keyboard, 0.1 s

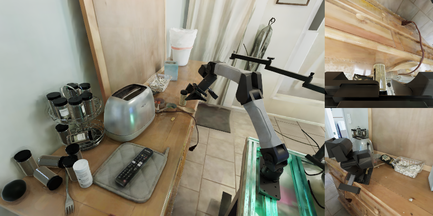R 159 451 851, -58 81 -7, 8 -2 -100, 74. Camera 511, 2 54 84, 100 -4 0

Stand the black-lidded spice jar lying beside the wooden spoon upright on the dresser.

> d11 r10 w1 i1
